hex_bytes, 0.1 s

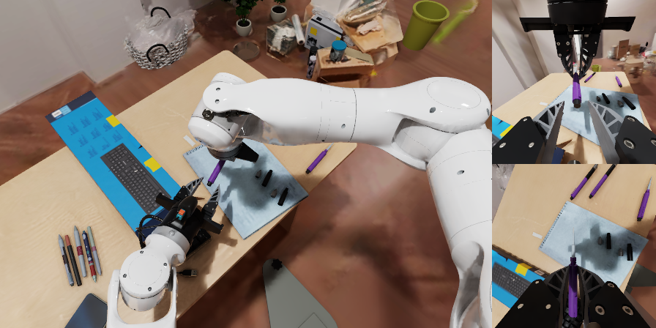R -50 614 397, -4 95 31, 89 17 -41, 14. L -83 633 336, 36 27 90, 90 18 -41, 36. Camera 763, 0 85 53, 100 0 0

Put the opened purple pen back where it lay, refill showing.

91C89685B7BC7DB85CFFF800800800800800800906
